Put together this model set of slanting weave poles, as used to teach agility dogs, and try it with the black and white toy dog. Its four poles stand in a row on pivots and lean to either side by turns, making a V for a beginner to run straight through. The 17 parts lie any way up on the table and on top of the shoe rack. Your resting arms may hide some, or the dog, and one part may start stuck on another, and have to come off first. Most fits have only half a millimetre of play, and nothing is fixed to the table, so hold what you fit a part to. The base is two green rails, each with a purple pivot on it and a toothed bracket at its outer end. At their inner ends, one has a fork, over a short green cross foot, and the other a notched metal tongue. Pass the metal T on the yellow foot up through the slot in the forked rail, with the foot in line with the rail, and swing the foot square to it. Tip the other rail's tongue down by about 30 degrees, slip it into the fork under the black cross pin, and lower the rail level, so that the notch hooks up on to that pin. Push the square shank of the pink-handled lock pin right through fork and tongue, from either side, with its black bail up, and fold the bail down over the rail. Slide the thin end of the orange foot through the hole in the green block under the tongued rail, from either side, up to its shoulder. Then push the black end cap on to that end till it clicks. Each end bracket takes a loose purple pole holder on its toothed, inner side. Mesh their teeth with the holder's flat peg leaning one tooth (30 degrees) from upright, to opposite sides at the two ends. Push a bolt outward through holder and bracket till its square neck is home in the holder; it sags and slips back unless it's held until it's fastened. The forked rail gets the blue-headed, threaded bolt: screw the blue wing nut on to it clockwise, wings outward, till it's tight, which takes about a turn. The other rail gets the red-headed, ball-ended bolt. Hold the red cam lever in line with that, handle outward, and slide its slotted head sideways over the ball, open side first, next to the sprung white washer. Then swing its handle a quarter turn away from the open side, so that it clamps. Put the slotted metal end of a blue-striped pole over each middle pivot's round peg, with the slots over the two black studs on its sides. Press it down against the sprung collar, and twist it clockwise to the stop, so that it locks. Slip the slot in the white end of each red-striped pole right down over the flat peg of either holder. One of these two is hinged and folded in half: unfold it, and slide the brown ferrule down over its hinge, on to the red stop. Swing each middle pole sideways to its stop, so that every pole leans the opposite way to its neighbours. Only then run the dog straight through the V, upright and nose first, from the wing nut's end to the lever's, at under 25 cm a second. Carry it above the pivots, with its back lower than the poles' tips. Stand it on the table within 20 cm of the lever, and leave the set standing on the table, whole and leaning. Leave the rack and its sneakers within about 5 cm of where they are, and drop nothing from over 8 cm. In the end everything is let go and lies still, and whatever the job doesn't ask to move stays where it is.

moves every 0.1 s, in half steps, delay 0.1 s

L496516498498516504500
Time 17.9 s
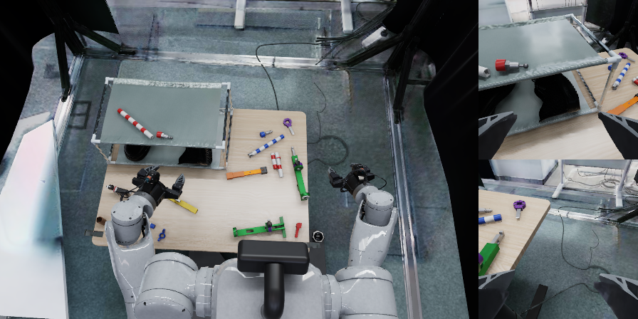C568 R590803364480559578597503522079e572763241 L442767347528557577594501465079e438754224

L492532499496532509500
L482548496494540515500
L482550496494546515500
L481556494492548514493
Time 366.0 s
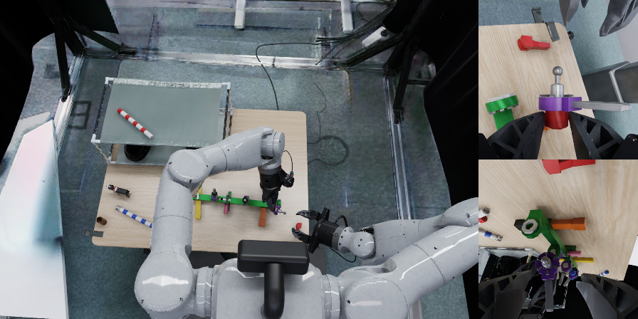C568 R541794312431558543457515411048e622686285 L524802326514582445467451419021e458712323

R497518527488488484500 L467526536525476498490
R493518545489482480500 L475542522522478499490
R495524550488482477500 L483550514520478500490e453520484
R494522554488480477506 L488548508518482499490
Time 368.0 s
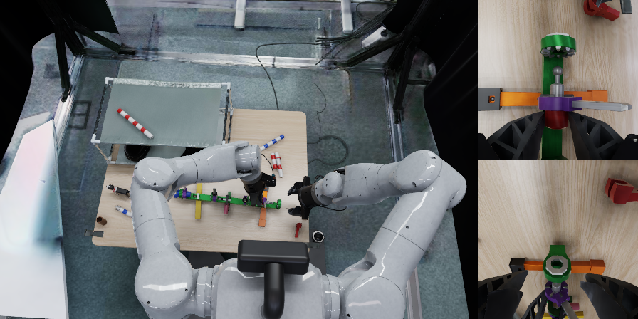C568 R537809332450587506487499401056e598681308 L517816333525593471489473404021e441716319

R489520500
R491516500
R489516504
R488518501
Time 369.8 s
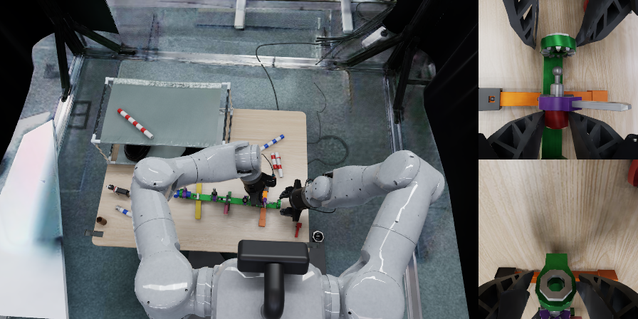C568 R532817332449586506487499401034e593689312 L517816333525593471489473404021e441716319

R504502500500500500488
R504502500500500500488
R503500499501500498488
hold
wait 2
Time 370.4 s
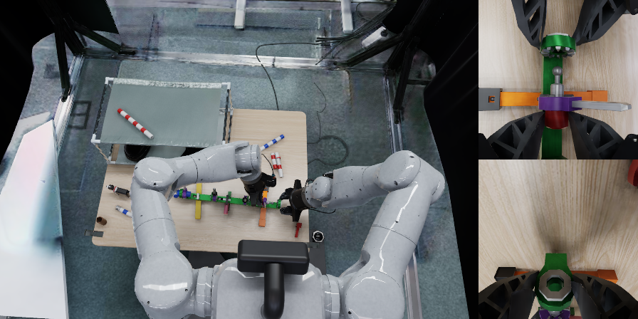C568 R532817332450586506487500401034e593689312 L517816333525593471489473404021e441716319

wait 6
L504498500
L509498500499500497490
L512498499
L510500498
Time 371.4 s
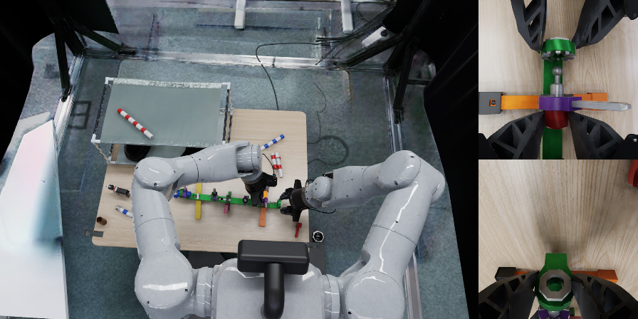C568 R532817332450586506487500401034e593689312 L519815334526592471488473404020e442716319

L508500497498500499490
hold
hold
hold
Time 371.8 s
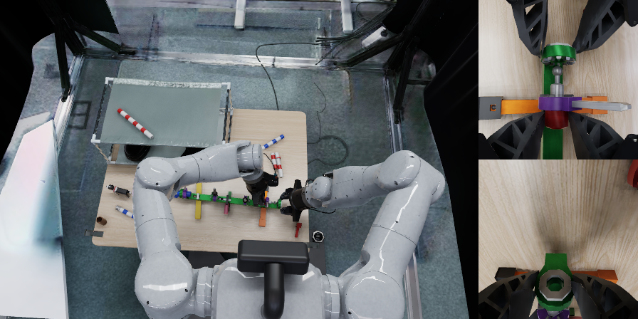C568 R532817332450586506487500401034e593689312 L519815334526592471488473404020e442717319

hold
hold
hold
L499502497498498499490
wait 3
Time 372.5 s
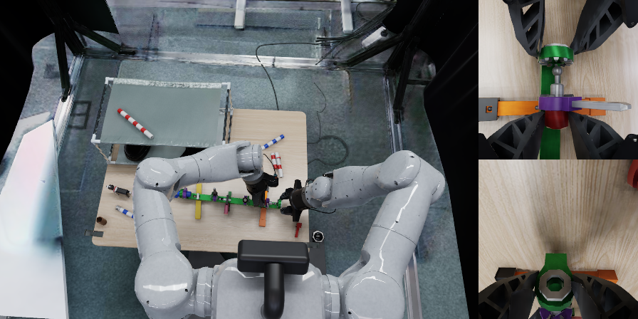C568 R532817332450586506487500401034e593689312 L520816333526592470489472405020e442717319

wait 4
L504500500
L509502500
L512502499502500501490
L512500499
L512498497
